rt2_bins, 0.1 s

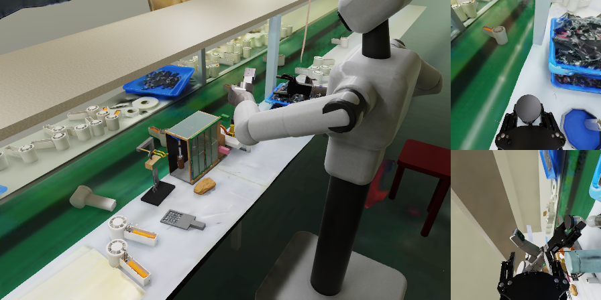R 401 -262 216, 91 41 11, 4 16 -99, 60. L 516 -234 79, 26 -72 -64, -94 -34 0, 41. Camera -187 1022 825, 46 -69 -56, -84 -55 -1

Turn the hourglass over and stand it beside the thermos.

0 128 128 128 128 128 128 31 128 128 128 128 128 128 43
